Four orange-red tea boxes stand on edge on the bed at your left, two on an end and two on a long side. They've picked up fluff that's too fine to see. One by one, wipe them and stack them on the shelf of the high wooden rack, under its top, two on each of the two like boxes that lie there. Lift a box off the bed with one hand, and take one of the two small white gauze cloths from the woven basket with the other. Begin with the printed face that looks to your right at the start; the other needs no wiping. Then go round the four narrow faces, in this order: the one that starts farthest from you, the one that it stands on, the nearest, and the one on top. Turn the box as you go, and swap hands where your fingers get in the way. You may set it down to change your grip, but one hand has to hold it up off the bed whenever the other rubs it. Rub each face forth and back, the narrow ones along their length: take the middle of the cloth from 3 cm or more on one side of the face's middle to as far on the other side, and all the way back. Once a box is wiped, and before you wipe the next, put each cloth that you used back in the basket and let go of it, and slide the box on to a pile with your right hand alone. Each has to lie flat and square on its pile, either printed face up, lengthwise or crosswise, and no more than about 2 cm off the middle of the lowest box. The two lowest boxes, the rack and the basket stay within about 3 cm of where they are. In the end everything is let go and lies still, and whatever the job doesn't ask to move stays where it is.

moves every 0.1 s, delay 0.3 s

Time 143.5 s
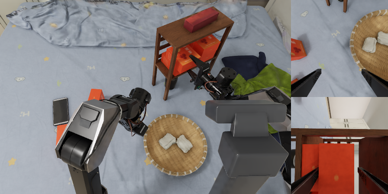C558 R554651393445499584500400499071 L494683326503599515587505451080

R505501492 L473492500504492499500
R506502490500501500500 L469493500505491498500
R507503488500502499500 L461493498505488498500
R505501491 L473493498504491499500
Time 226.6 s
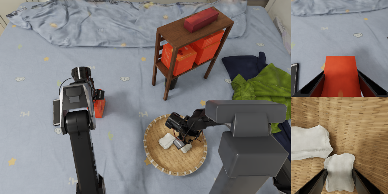C558 R553716323503600502581496559042 L448695376505588547600500491049

R500485499 L500486499
R498469501 L500469500
R495456502 L500455503
R493454507505503506490 L510450507507501497490
R494459509507506508490 L522457507510502493490
R497467509507508508490 L532470501510503490490
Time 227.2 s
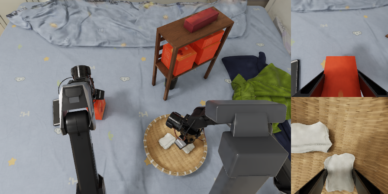C558 R554708321506600500581495559042 L448690373505590542600498492049

R497472510507509509490 L538478499510505488490
R498478507506507508490 L532483498508504491490
R499479506506507508490 L531485498508504491490
R498479506507509509490 L536485498508504489490
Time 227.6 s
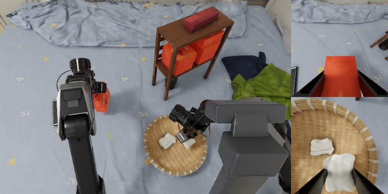C558 R552697324497600507586499550042 L458679375518583553598486487049

R499479506507508509490 L536485497508505489490
R500478506508508509490 L537485496508505489490
R501478507508509510490 L537484496507505488490
R500478506507508510490 L539485495507506488490
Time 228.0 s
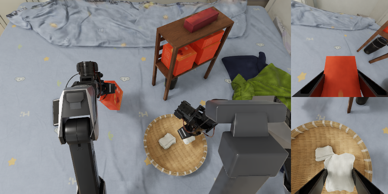C558 R552692326490598514591504542042 L469677375530576558595476482049

R501477505507509510490 L538485494507506489490
R501477505508509510490 L539484492507506489490
R501476504508508510490 L539484491507507488490
R501476504508509510490 L539483490506507488490
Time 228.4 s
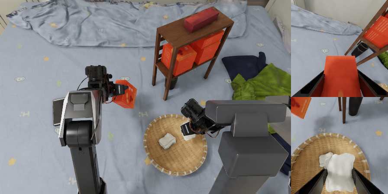C558 R552685329479594526595512530042 L485673374546563562588462473049

R501475504508509510490 L537484489505507488490
R500476504507509510490 L538483489506508488490
R500476504507509509490 L537485487505508488490
R500477503508508509490 L538486485504508488490
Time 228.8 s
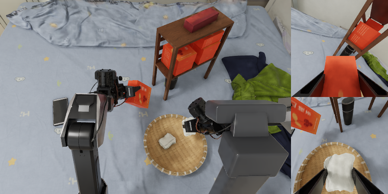C558 R552678330472588538596521520042 L500670371561551561579450463049

R499477502507508509490 L537488485504508489490
R500479502506508509490 L537492484504509489490
R499480504507507509490 L536496483503509489490
R499482503506507508490 L534499483502509490490
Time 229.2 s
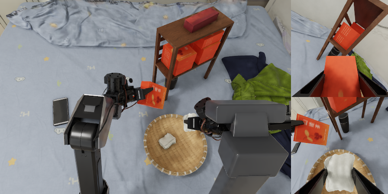C558 R552671332469582548595529511042 L512666367572538558568442455049

R498485504505506507490 L532502481502509491490
R498488504504505506490 L528504481502508492490
R499491504503504505490 L523505483501507493490
R499493503503503504490 L517504487500505495490
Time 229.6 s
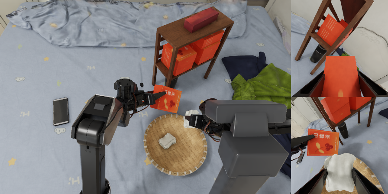C558 R552665333466574558592539504042 L527665361583524550552435444049

R499496503502502502490 L512501487500504496490
R498499503 L510497487501504496490
R498500504 L508496488501504497490
R497500504 L506496491501503497490
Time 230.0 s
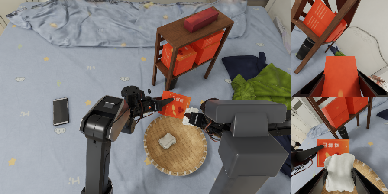C558 R551664334466572561591542501042 L534668355588518544543431441049

R497500503 L505495492501503497490
R498500504 L505495492501503498490
R498500504 L505495492501502498490
R498500504 L506494492501502497490
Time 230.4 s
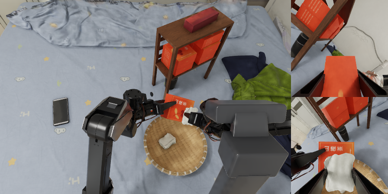C558 R551664335466571561590543501042 L536668352590515541539430440049

R498499503 L504495495501502498490
R499498502 L502495497
R499497501 L501494499
R499497501 L501494499
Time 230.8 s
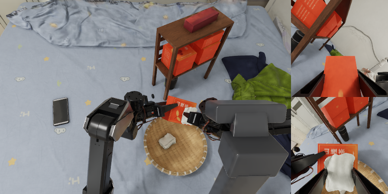C558 R550665336466571561591543501042 L538669350591514539536429439049

R499497501 L501494499
R499498501 L501494499
R499498501 L501494499
L501496499
